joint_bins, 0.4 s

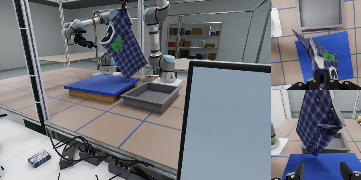R joints 74 -90 105 -60 -30 -139, 455 -128 346, -7 93 -37, 100 7 0, 68. L joints -101 -104 -28 -138 90 -96, 434 152 623, -1 0 -100, 100 -10 -1, 12. Camera 1451 774 411, -84 -44 -31, -46 89 0

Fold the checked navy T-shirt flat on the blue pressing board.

136 135 130 136 140 113 168 128 128 128 128 128 128 0
